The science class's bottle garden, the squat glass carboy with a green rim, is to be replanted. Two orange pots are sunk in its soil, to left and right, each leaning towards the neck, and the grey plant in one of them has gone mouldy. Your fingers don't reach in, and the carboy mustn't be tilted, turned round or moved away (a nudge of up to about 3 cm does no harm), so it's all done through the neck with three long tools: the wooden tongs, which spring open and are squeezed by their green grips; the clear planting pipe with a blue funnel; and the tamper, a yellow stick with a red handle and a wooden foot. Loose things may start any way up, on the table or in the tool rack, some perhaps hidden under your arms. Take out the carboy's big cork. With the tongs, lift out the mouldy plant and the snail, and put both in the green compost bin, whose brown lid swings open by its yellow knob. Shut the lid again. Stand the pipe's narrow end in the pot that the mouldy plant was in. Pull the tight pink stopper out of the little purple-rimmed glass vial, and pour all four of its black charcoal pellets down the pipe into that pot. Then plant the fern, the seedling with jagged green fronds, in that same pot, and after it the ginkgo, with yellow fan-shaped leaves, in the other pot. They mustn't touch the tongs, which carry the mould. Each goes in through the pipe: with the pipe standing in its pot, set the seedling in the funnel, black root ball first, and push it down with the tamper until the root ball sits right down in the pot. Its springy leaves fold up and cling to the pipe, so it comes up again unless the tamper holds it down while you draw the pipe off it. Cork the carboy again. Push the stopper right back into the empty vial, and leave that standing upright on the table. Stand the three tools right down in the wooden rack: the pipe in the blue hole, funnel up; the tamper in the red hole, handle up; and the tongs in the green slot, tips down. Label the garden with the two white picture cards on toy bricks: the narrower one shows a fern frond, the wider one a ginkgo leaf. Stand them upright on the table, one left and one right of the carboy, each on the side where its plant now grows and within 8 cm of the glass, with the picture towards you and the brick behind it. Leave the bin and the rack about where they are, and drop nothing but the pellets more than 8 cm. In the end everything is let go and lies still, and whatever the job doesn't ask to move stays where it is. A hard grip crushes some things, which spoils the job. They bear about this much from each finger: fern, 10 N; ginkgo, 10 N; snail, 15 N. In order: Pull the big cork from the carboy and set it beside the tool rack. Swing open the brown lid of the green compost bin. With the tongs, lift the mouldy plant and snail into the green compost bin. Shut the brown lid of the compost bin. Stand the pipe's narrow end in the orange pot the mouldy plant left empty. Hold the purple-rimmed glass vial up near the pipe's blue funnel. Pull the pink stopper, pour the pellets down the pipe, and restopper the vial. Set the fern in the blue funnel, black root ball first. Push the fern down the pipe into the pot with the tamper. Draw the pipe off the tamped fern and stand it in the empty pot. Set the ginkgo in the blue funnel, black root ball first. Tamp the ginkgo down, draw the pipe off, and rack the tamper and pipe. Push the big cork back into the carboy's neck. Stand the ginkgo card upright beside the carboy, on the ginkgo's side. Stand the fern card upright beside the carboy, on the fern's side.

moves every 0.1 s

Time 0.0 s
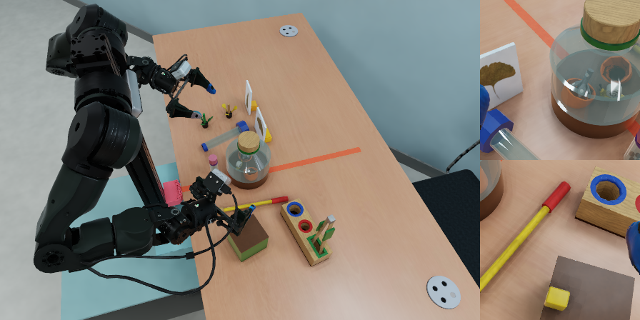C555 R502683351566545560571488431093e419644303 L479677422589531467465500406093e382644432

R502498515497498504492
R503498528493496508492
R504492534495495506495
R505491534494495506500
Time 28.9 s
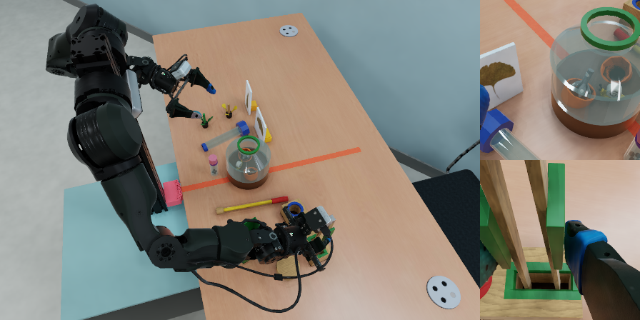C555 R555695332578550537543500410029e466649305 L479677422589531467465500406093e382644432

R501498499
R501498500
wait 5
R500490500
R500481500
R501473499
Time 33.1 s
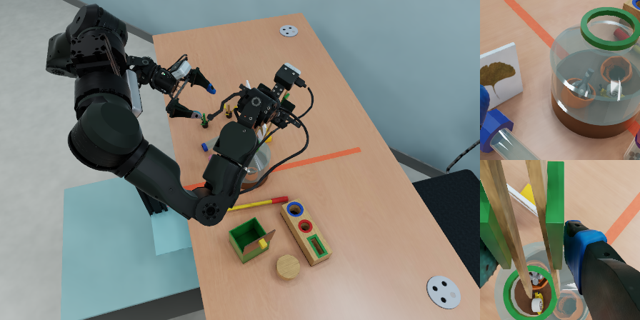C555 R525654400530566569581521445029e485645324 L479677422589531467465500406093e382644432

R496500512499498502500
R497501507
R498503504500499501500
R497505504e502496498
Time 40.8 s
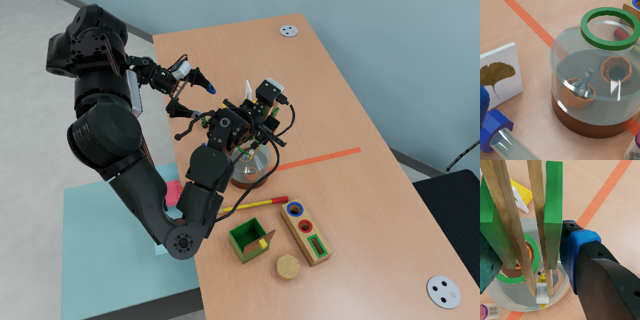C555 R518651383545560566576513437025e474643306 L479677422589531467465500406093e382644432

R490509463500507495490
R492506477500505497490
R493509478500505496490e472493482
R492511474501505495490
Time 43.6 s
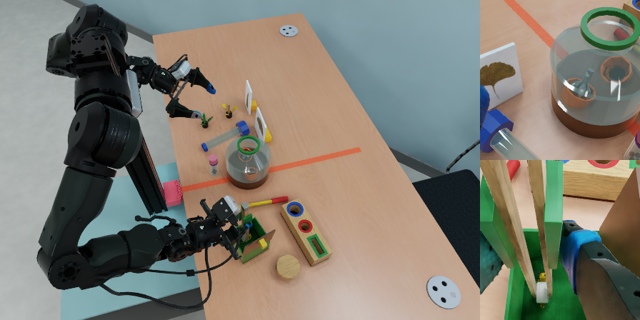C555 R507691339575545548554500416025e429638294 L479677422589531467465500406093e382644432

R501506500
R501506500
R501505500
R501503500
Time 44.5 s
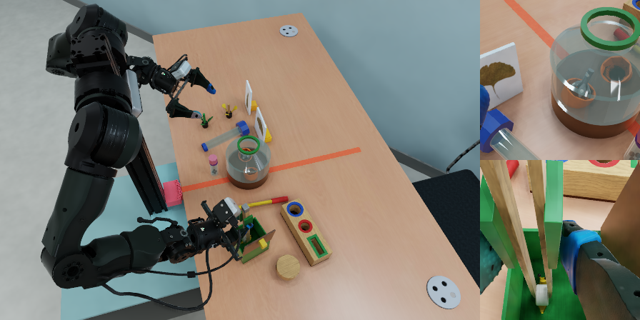C555 R507693339576544548554500416025e429639295 L479677422589531467465500406093e382644432

hold
R500501499500500500514
hold
hold
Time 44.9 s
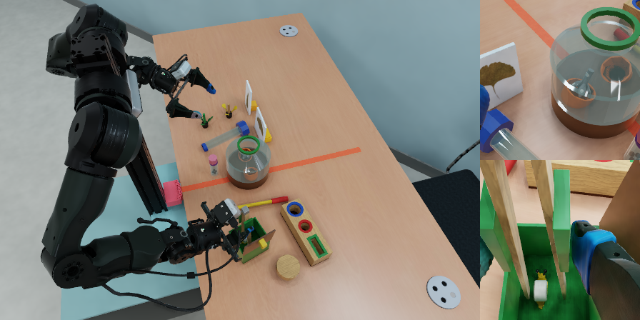C555 R507694338576544548554500416037e429639295 L479677422589531467465500406093e382644432

R501498501500500499491
R501498501500500499490
R500498501500500499493
hold
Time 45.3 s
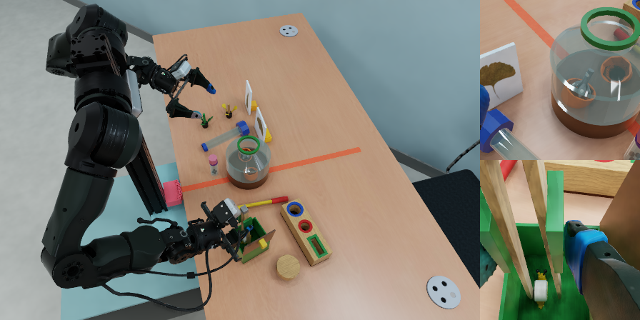C555 R507694339576544548554499416030e429639295 L479677422589531467465500406093e382644432

hold
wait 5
R501480500
R501461500
R501448501
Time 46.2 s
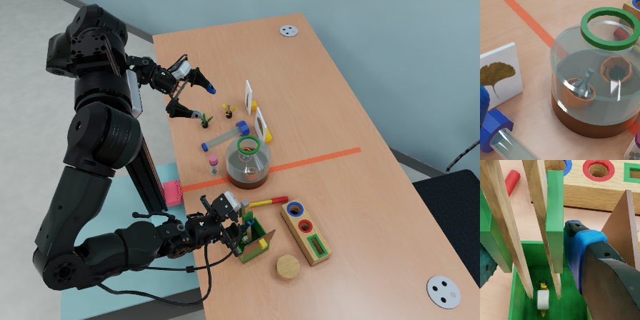C555 R507684339576544548553499415029e428635292 L479677422589531467465500406093e382644432

R500447502
R500460507501497500500
R501473512502495500500
R502483523504492501500
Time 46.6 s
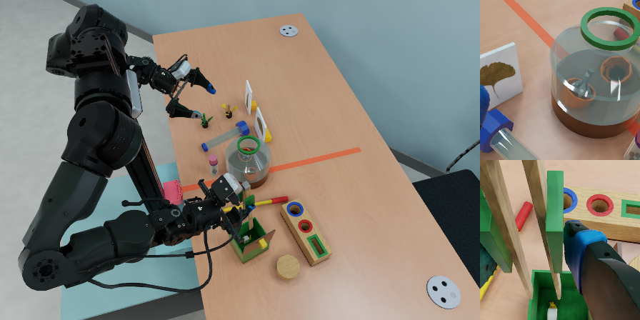C555 R508670342574543551556502417029e428628290 L479677422589531467465500406093e382644432

R504484532506489501500e517508497
R505484534507489500500e520510498
R506484534507489500500
R505485535507488500500
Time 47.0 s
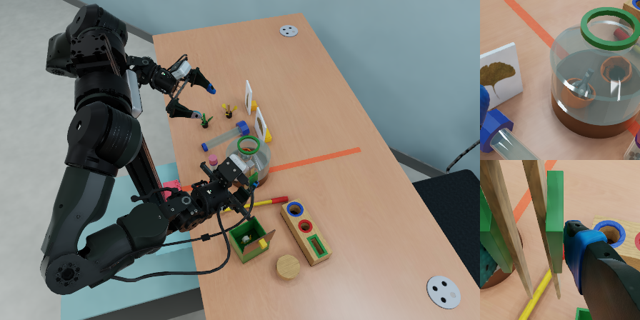C555 R509664355565538565567510427029e435630289 L479677422589531467465500406093e382644432

R505485536507487500500
R504491522504492500500
R505491521503493500500
R505490528505491502500
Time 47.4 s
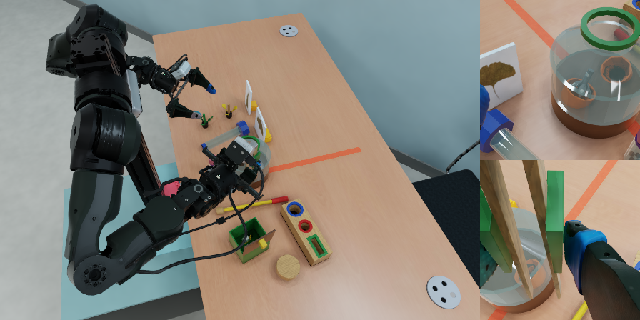C555 R510660366556534576576516437029e444634289 L479677422589531467465500406093e382644432

R506486534506489501500
R506490521504493499500
R505492518504494500500
R505494519504494501500
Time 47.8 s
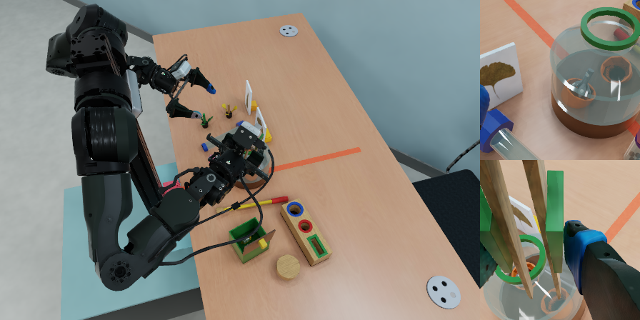C555 R511656376547529583582520447029e451640293 L479677422589531467465500406093e382644432

R505492520505494500500
R504494516504495500500
R503496513502496501500
R502498508501497501500
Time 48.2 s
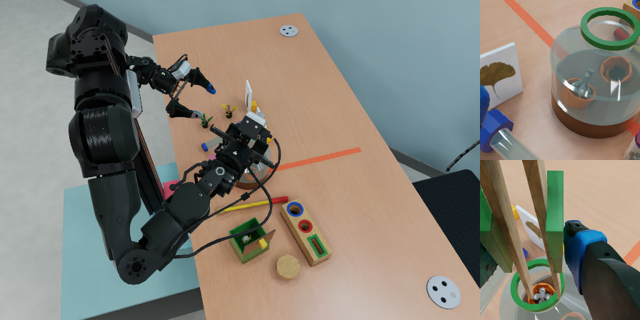C555 R512654381541526587585522453029e455644297 L479677422589531467465500406093e382644432

R502500507
R502503506501498501500
R501502504
R502505502
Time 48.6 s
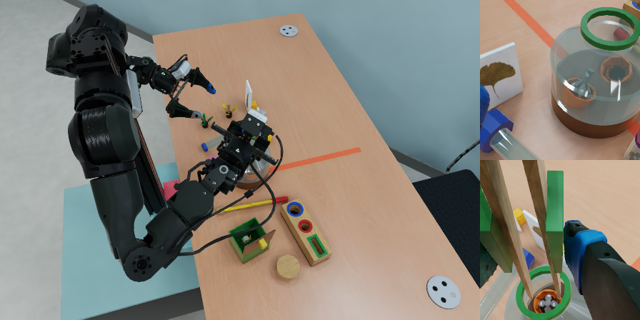C555 R513654384539524589586524456029e457646298 L479677422589531467465500406093e382644432

R500507502
R500509503
R500507502
R500505501
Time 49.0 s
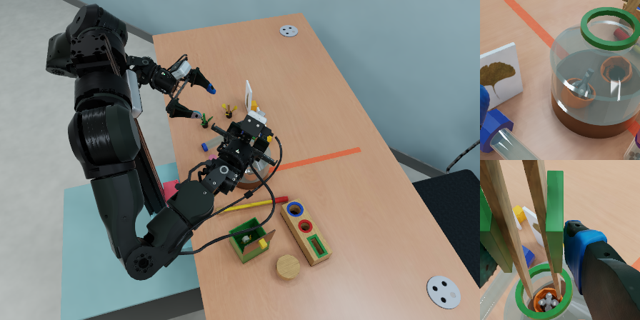C555 R512656385539525589586524456029e457647299 L479677422589531467465500406093e382644432

R500502500
R501502499
R501502499
R501502499
hold
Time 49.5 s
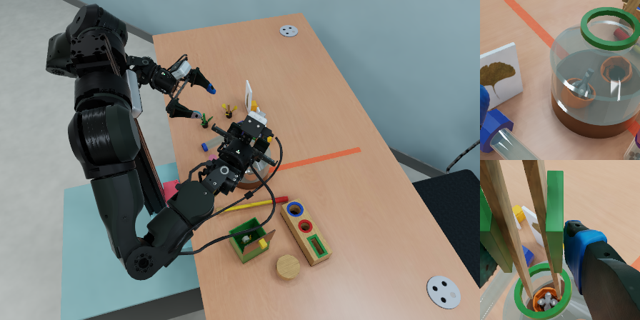C555 R513657385539525589586524456029e457647300 L479677422589531467465500406093e382644432

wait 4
R500508504501501499500
R499516509503501499500
R497524511
R496526509
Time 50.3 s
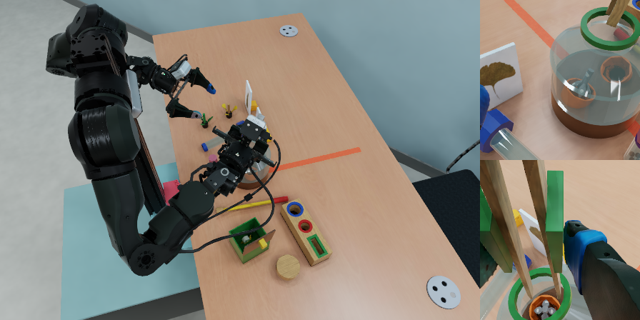C555 R513662388540521589587523456029e456651303 L479677422589531467465500406093e382644432

R497523507
R498514505
R499511504
R499510504
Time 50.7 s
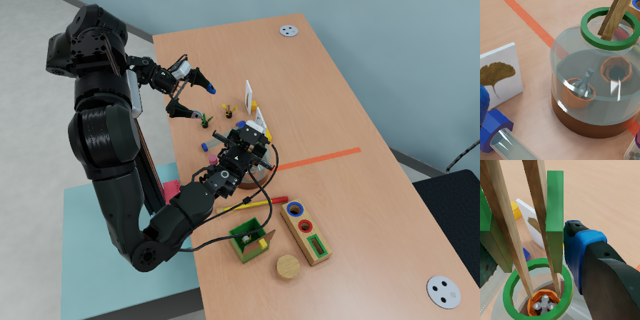C555 R512668390540522589586524455029e455653305 L479677422589531467465500406093e382644432

R498511504
R498509503
R499508503
R499508503
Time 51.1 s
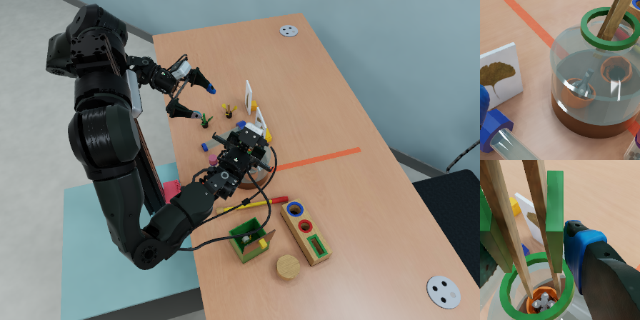C555 R512671391540522589586524455029e455654307 L479677422589531467465500406093e382644432

R499508503
R499507503
R499505502
R499502501
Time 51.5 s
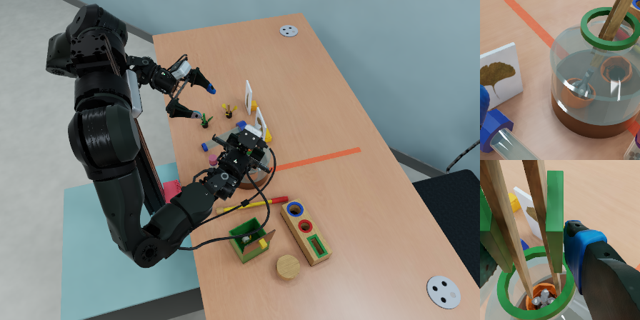C555 R512674392540522589586525455029e454655308 L479677422589531467465500406093e382644432

hold
hold
R498505502
R497510504500498500500
R497513504
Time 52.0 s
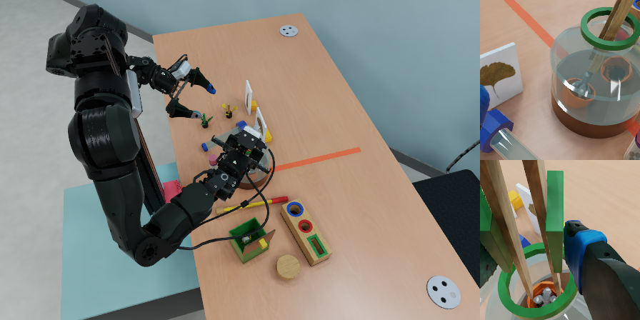C555 R511676393538522590587525457029e454656309 L479677422589531467465500406093e382644432

R499512503
R500508503
R500504503
R500504502
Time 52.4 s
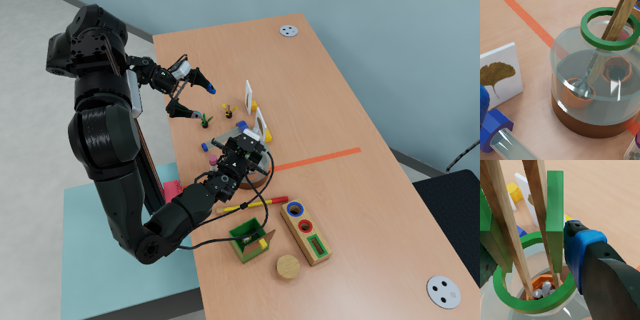C555 R510680393538523590587525457029e454657310 L479677422589531467465500406093e382644432

R500505503
R499507503
R499507503
R500504502
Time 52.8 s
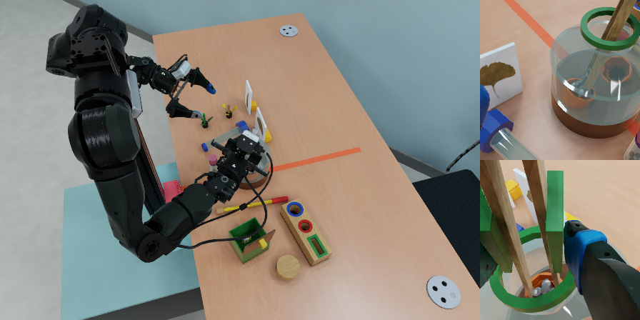C555 R510682394538522590587525457029e454658311 L479677422589531467465500406093e382644432

R501501502500500500483
R501499501500500500483
R501499500500500500488
R500500500500500500489
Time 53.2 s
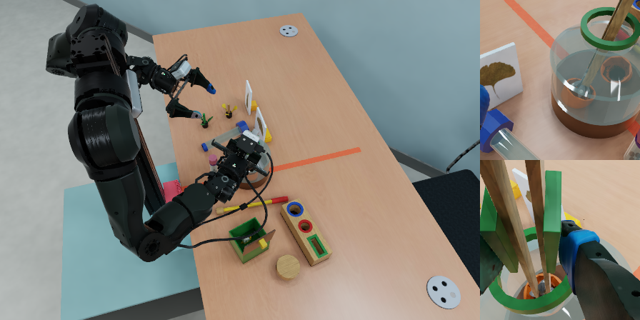C555 R510682395538522590587524457024e454657311 L479677422589531467465500406093e382644432

R500500501500500500489
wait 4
R501485494
R503470488
R504458485
R504457486
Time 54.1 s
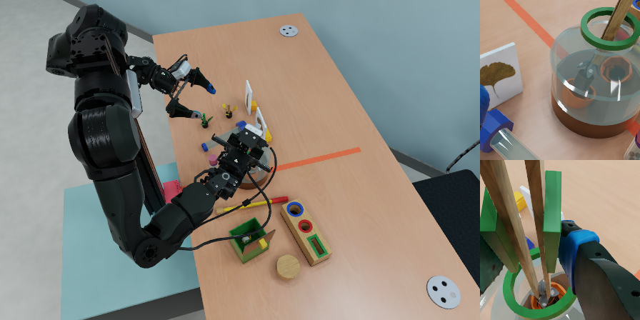C555 R511671391537523590587526458023e455654307 L479677422589531467465500406093e382644432

R504459485
R504458485
R504459484
R504459485
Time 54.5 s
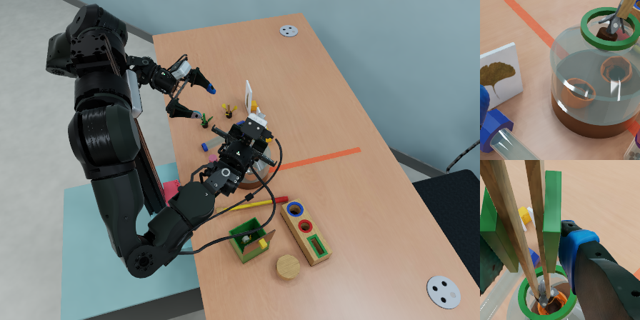C555 R512656385537523590587526458023e456648301 L479677422589531467465500406093e382644432

R504463485
R503467486499501497490
R503478484498503497490
R501488484497504498490
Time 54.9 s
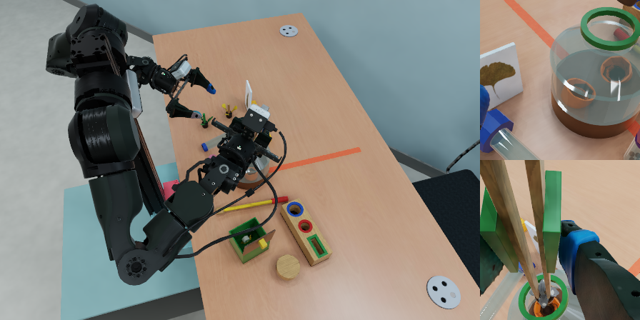C555 R514646380540523589586523455023e456642295 L479677422589531467465500406093e382644432

R500498474494508499490
R500500466492511499490
R499501471493509499490e478487490
R498504472493509499490e474496496
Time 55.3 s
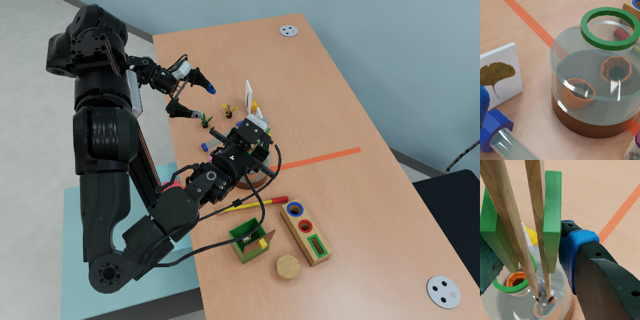C555 R514646368551530580580518442023e449635290 L479677422589531467465500406093e382644432

R499506467493511499490
R499508467492510499490
R499511468493510499490
R499515468493511499490
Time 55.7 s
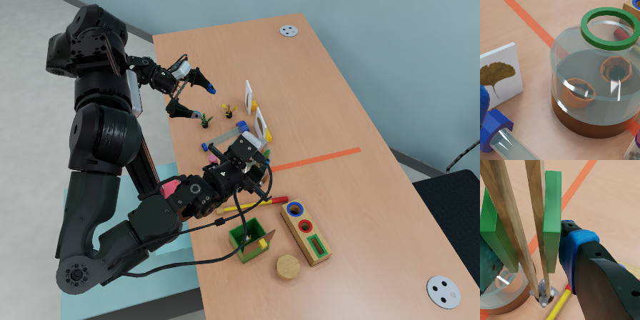C555 R514649357561536570572512431023e439635290 L479677422589531467465500406093e382644432

R499517467493511500490
R499519469493510500490
R500521469493510499490
R500521472494509500490
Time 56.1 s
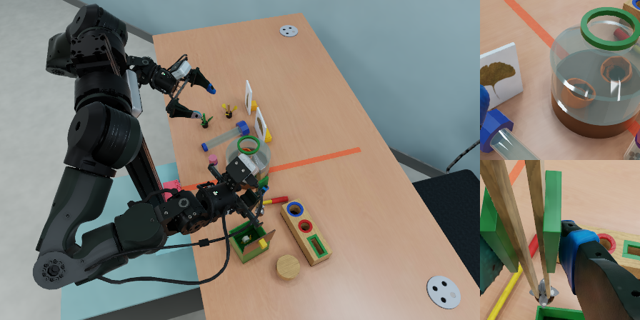C555 R514658343572543555560503420023e429636293 L479677422589531467465500406093e382644432

R500527481496506500490
R501532488498504500490
R499525495
R500523498
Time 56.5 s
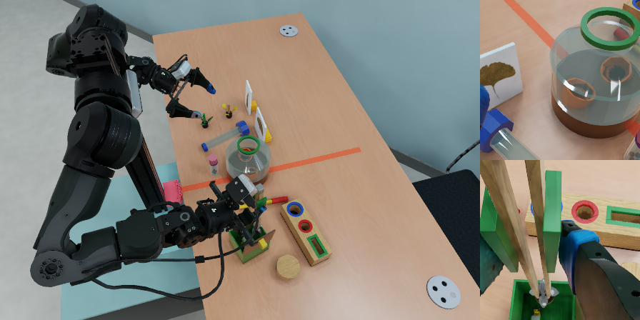C555 R514669338574545550555501417023e426638295 L479677422589531467465500406093e382644432

R501528501
R499526500
R500524500
R498530499
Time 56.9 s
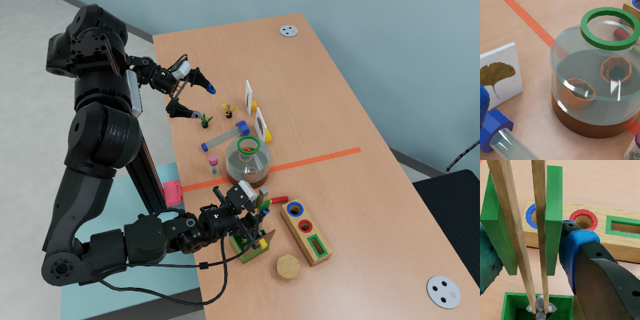C555 R517674340577538551556500417024e428641296 L479677422589531467465500406093e382644432

R495531498498500504490
R490532494496501508490
R495512496
R495505496
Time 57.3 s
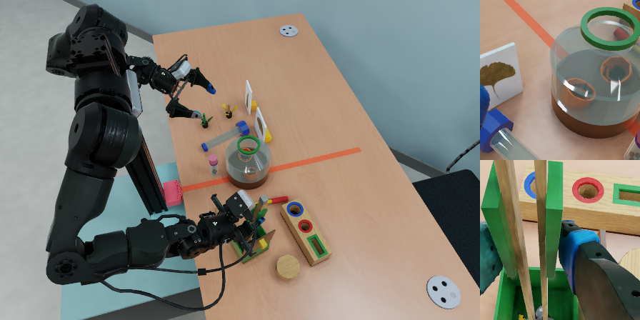C555 R514683338575544550555501416024e428642297 L479677422589531467465500406093e382644432

R492508494
R493507495
R495508496
R495510496
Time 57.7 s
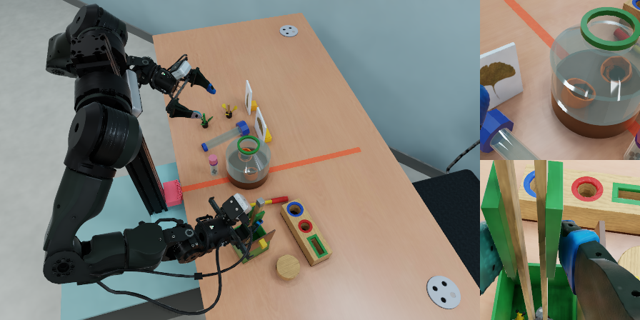C555 R513684337576541550555501417024e426642298 L479677422589531467465500406093e382644432

R494512495
R494512496497500502490
R493515495497500503490
R491517494497500504490
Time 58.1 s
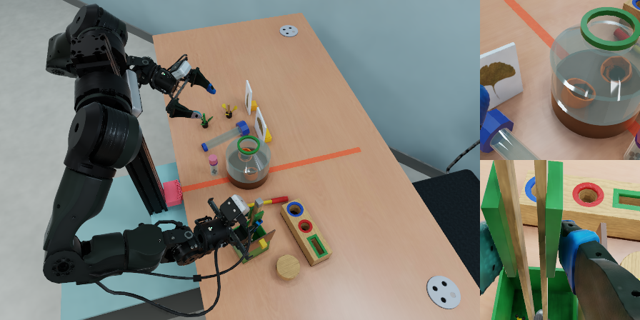C555 R513684337577538552556500417024e426642298 L479677422589531467465500406093e382644432

R491519493497500505490
R490521493496500506490
R490521493496500506490
R490521493495500506490
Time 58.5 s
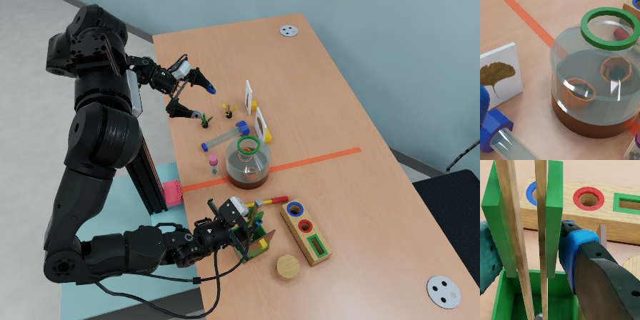C555 R513684337577536553556501417024e426642298 L479677422589531467465500406093e382644432

R490521494495501507490
R490521493495501507490
R490521493495501508490
R490521493494500508490
R490521493494500508490
R490521493494500508490
R490521493494500508490
R490521493494500507490
R490521494494500507490
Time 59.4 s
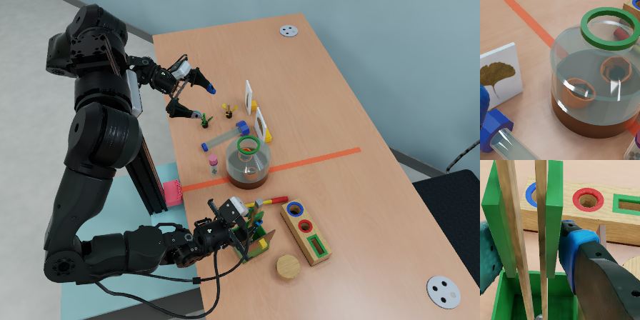C555 R513684337577535553556501417024e426643298 L479677422589531467465500406093e382644432

R489521493494500508490
R490521493495501508490
R500500500500500500490
hold
R499502499
R499502499
R496502497500500498490
R493501496501500496490
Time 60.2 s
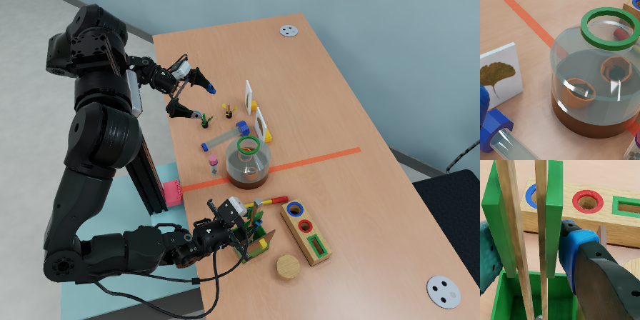C555 R512684337578533553556499417024e425643299 L479677422589531467465500406093e382644432

R491502495502501496490
R492501496501501497490
R492501496501501497490
R492501496501500496490
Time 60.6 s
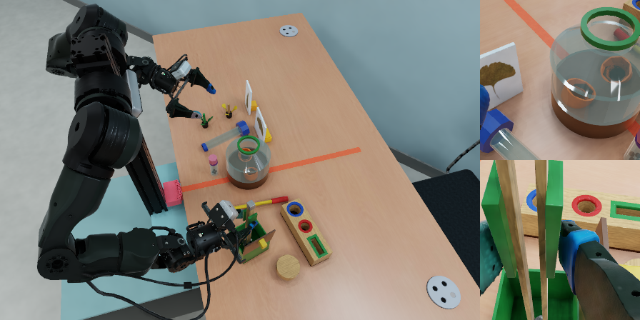C555 R510683336580528553556498417024e423642300 L479677422589531467465500406093e382644432

R493502496501500497490
R496502497501500499514
R498502498
hold
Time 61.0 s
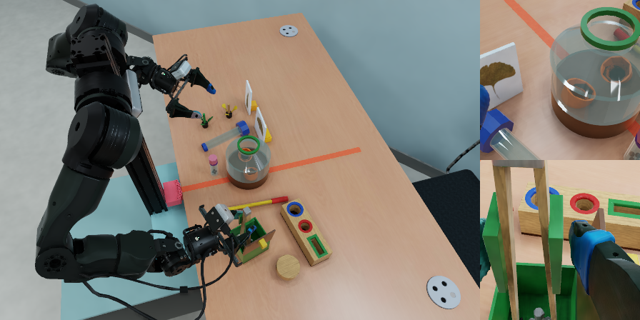C555 R508684335581525553555498417036e422642300 L479677422589531467465500406093e382644432

R500499500500500500491
R500499501500500500491
R500498501500500499494
hold
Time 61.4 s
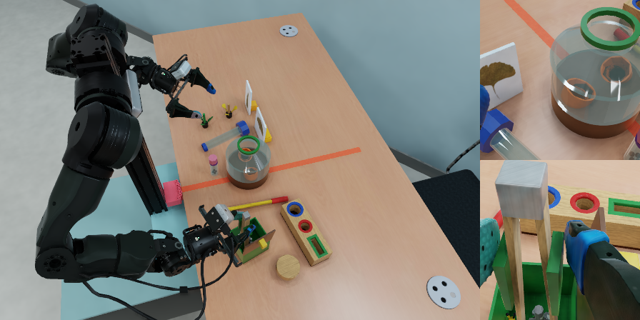C555 R508684335581526553555498417031e422642300 L479677422589531467465500406093e382644432

hold
hold
R500500501500500500506
R500499500
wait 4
R500505499498502503509
R499510499497504507500
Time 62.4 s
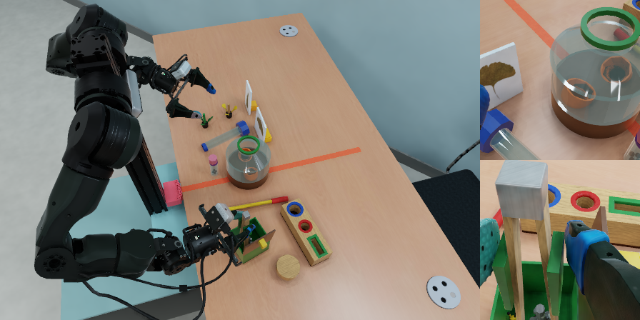C555 R508684335581527552554498416031e422642300 L479677422589531467465500406093e382644432

R497514498496504509500
R495518498495504511500
R493521497494504512500
R491523497494503512500
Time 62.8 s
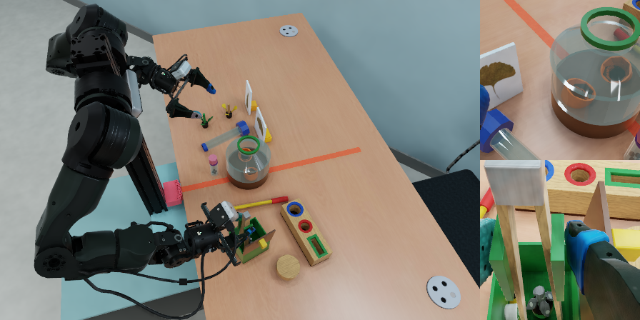C555 R508688335581537546550499413031e421642300 L479677422589531467465500406093e382644432

R494515499497503508500
R494517498497503509500
R492520498496503510500
R490522497495503511500
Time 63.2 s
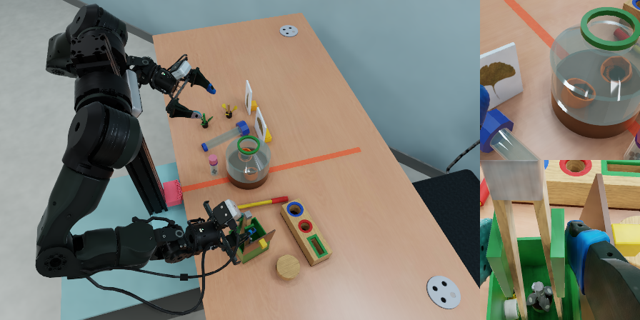C555 R509689335581542542546499411031e421643301 L479677422589531467465500406093e382644432

R491520498496502509500
R490519497497501508506
R490516498498500507500
R490516497498500507500
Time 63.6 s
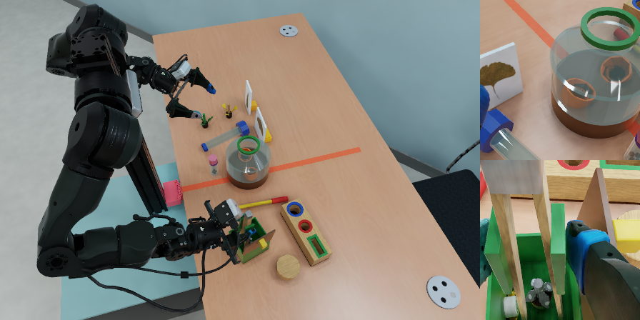C555 R509690335580544540545499411031e421643301 L479677422589531467465500406093e382644432

R490516497498500507500
R490516496498500507500
R491516496498501507500
R491516496498500507500
R490516497497500507500
R490516496497500506500
R490516496497500506500
